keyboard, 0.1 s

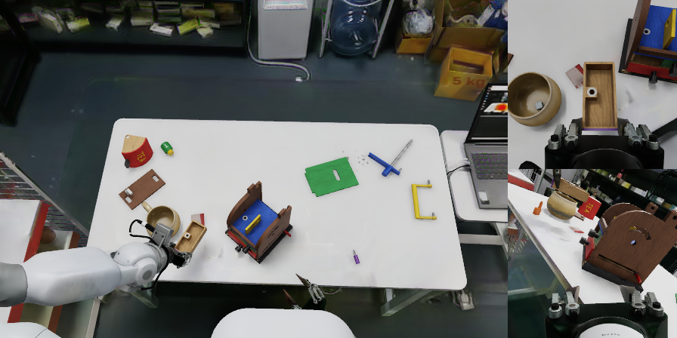R 88 1289 284, -55 31 77, 61 -49 63, 61. L -228 1216 366, 19 91 37, 87 1 -49, 48. Camera 1338, -2 89 46, 100 2 0

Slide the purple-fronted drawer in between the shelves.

R> a7 r8 w7 k1 l1 L> d14 f6 s1 e2 x45
